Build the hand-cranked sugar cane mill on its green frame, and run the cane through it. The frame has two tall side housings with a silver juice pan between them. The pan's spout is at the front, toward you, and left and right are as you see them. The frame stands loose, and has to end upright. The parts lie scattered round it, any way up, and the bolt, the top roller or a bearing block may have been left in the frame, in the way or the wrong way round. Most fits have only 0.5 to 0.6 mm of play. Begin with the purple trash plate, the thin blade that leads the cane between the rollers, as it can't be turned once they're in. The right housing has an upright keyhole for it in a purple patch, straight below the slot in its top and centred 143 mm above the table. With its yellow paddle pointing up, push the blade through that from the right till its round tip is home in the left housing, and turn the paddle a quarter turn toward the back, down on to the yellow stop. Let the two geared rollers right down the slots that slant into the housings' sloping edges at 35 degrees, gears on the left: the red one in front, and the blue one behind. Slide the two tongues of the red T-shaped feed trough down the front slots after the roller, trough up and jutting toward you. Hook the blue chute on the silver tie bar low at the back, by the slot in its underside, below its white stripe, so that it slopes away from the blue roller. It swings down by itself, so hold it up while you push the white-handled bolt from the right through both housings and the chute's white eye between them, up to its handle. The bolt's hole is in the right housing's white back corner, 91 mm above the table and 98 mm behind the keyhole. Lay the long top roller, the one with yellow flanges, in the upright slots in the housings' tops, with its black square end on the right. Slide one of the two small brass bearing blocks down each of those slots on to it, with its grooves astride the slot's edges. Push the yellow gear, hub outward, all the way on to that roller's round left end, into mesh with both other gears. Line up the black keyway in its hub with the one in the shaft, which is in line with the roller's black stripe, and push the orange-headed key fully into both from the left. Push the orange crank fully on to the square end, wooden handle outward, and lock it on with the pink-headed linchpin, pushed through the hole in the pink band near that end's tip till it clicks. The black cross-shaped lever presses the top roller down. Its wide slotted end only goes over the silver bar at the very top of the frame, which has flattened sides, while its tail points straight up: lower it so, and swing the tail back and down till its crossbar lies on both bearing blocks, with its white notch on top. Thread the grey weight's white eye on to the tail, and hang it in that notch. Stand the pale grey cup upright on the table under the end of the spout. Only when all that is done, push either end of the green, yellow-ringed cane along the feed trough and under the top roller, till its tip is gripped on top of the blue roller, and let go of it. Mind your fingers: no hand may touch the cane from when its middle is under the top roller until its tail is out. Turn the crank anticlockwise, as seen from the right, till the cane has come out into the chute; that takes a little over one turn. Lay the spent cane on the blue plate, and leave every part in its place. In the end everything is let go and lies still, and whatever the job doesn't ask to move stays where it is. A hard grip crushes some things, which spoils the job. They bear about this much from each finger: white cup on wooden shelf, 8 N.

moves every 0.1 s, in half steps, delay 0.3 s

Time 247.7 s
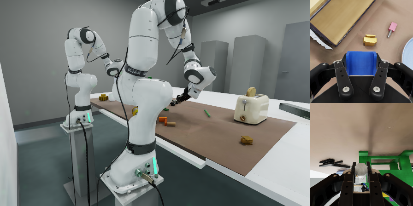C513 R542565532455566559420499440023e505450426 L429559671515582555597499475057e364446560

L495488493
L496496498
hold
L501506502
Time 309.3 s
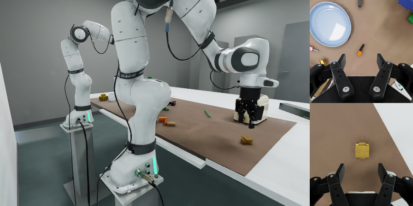C513 R600566413501600501510501400068e496446391 L461522624501600501473501404067e359446559

R515516497
R513510498 L503502498
R512506499 L504502499
R512504499 L504502499
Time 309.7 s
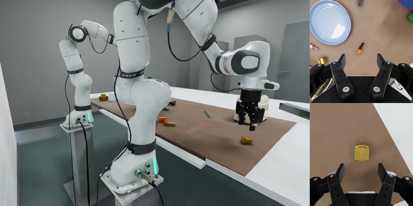C513 R600568413501600501510501400068e497446393 L459521624502600502473502404067e357446557

R512504499 L504502499
R511504498 L504502499
R511504498 L504502499
R509502499 L504502499
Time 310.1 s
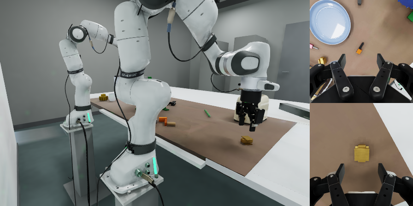C513 R601569413501600501510501400068e498446393 L458521624502600502473502404067e357446557

R504500499 L504502499
L503502501
L504502502
hold
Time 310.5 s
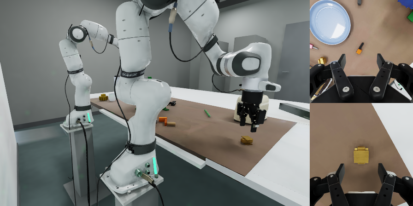C513 R602569413500600501510501401068e499446395 L459521623502600502473502404067e357446557

hold
L504498502
L503496501
L503496501
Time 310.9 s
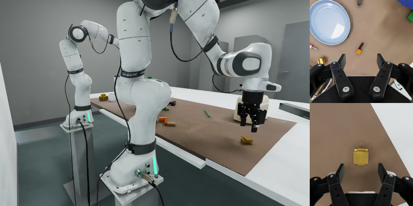C513 R602570413500600501510501401068e500446396 L459521623501600501473501404067e357446557

L503496501
hold
hold
hold
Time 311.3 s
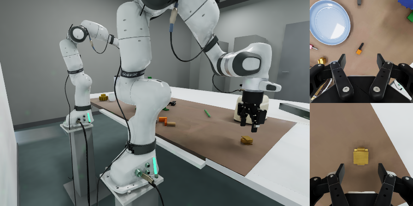C513 R602570413500600501510501401068e500446395 L459521624501600501473501404067e358446557

hold
hold
hold
hold
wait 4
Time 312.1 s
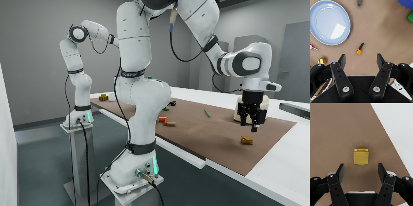C513 R602569413501600501510501401068e500446395 L459521624501600501473501404067e358446558

hold
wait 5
R497522499498498501500
R493542497
R494544499
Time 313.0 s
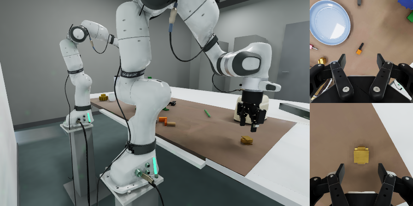C513 R602569413500600501510501401068e499446395 L459521624501600501473501404067e358446558

R499552498498496501500
R506552498
R512552497
R515544497
R517540496494498499500
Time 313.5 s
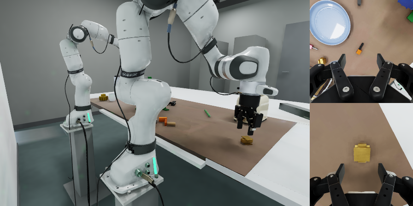C513 R599574413499600502511502401068e500446395 L459521624501600501473501404067e358446558

R516536499
R517536500
R516536501
R514536500
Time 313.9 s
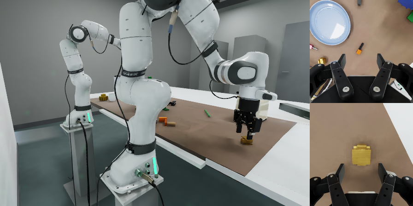C513 R598578413499600502511502401068e502446398 L459521624501600501473501404067e358446558

R516534499
R516528499
R516522499
R516518499
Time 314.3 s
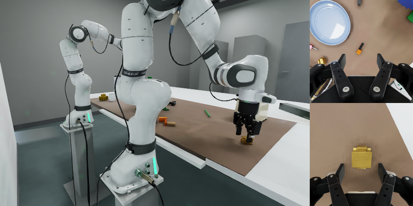C513 R599581413499600502511502401068e504446400 L459521624501600501473501404067e358446558

R514514500
R513514498
R511510498
R511504498
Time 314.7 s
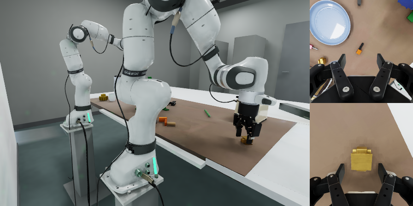C513 R599583413499600502511502401068e506447402 L459521624501600501473501404067e358446558

R509498499
R506496498
R500494500
R497496499
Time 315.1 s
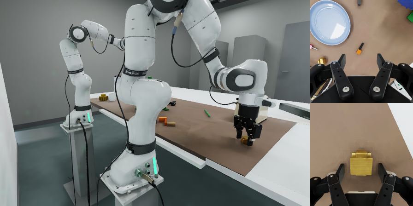C513 R600585413499600500512500401068e508447405 L459521624501600501473501404067e358446558

R496498501
R494498502
R494498502
R494498502
